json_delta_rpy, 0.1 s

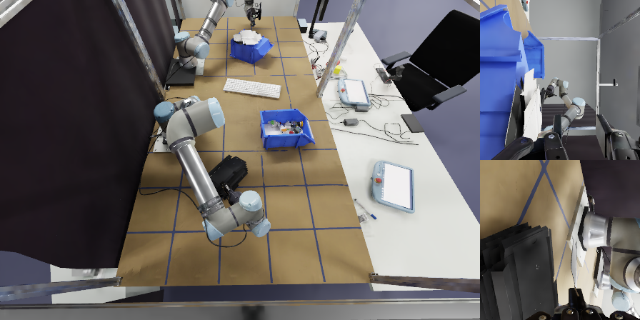R 328 -767 137, -55 75 -37, -28 25 93, 1. L 552 642 212, 15 -99 8, 4 8 100, 35. Camera 421 -1131 1018, 0 49 -87, 100 -1 -1

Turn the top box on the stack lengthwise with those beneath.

{"right": {"position": {"x": -0.1, "y": 0.0, "z": -1.2}, "grip": 0.00}, "left": {"grip": 0.41}}
